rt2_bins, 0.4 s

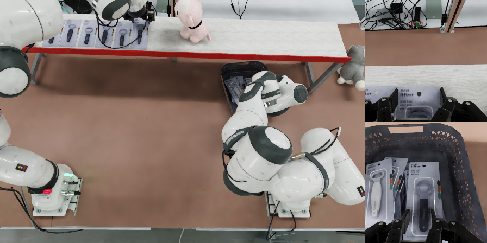R 433 -439 43, 49 11 -87, 17 -98 -4, 40. L 660 149 304, 39 -1 -92, -4 -100 0, 69. Camera -165 -25 1075, 40 -2 -92, 0 -100 2

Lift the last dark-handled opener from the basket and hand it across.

0 128 128 128 128 128 128 255 128 128 127 128 128 128 173
